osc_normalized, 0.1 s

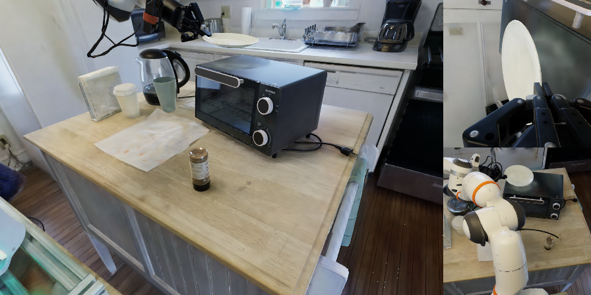R 705 -66 291, 5 -89 -46, 1 46 -89, 5. Camera 10 -557 395, 71 46 -53, 53 -85 -4

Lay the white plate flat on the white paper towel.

[-0.001, -0.001, 0.005, 0.000, 0.000, 0.000, 0.99]
